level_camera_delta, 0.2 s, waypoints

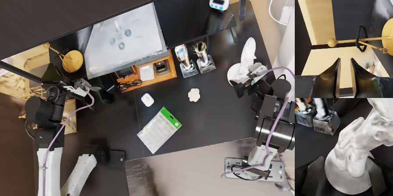R 52 1028 337, -61 15 78, 79 6 61, 81. L -575 706 326, 4 9 99, 0 100 -9, 18. Camera 1083, -30 92 25, 95 31 0

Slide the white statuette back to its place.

R500490503504501499501 L500500500500500500501
